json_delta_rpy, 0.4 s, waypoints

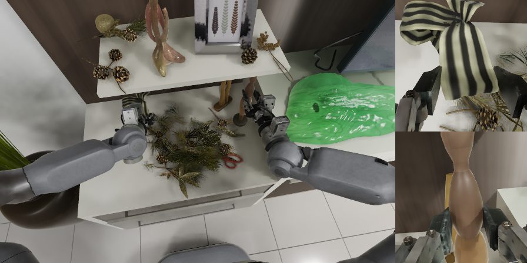R 603 -256 277, 98 6 -17, 7 -100 1, 34. L 653 152 139, 77 -1 -64, -1 -100 1, 56. Camera 126 0 902, 48 -7 -88, -15 -99 0

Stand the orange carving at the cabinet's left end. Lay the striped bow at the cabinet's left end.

{"right": {"position": {"x": -75.6, "y": 36.4, "z": 29.0}, "rotation": {"roll": 0.2, "pitch": 0.5, "yaw": 6.7}, "grip": 0.00}, "left": {"position": {"x": 17.1, "y": 137.0, "z": -30.6}, "rotation": {"roll": -0.1, "pitch": 0.1, "yaw": -4.1}, "grip": 0.18}}
